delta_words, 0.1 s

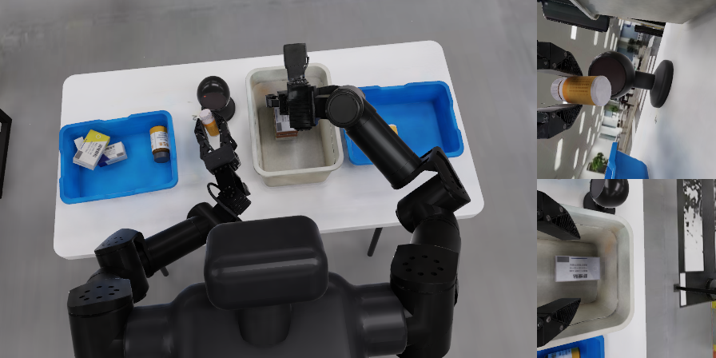R 35 1076 627, -7 82 56, 100 2 10, 78. L -181 1146 600, -32 11 94, -92 21 -34, 35. Camera 1296, -2 94 35, 100 2 0

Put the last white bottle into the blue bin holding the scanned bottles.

R left 10 up 10 near 8 tipnear 1 cw 1 tipleft 4 open 20 L right 0 close 35
